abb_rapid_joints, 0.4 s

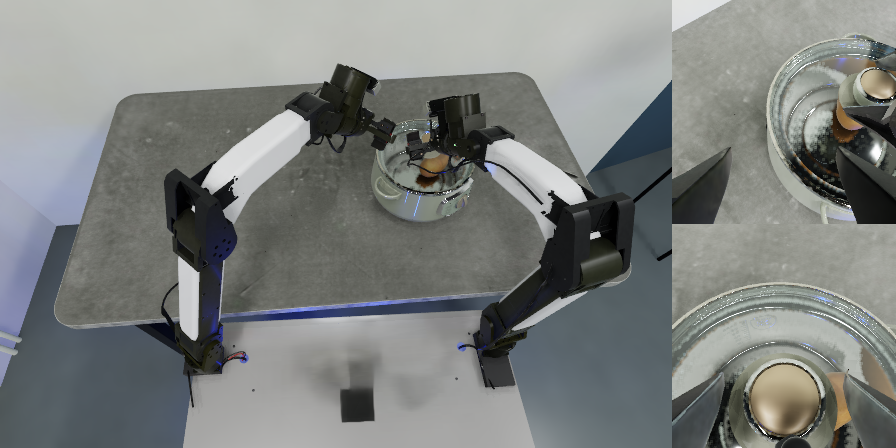R joints 13 88 68 -23 1 0, 431 -206 181, 70 16 -70, 22 -98 0, 74. L joints -42 114 110 -38 -1 1, 419 -69 249, 55 -49 -67, -66 -75 1, 64. Camera -183 41 845, 52 -2 -86, -6 -100 0
T_ROB_R: MoveAbsJ [13.4,87.6,67.9,-22.9,0.6,-0.4], vmax, fine, tool0;
T_ROB_R: g_MoveTo 74.0;
T_ROB_L: MoveAbsJ [-41.9,113.6,110.5,-38.2,-1.4,0.5], vmax, fine, tool0;
T_ROB_L: g_MoveTo 64.0;

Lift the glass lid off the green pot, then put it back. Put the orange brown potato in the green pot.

T_ROB_R: MoveAbsJ [13.6,80.6,69.4,-32.4,0.8,-0.4], vmax, fine, tool0;
T_ROB_R: g_MoveTo 74.4;
T_ROB_L: g_MoveTo 64.3;
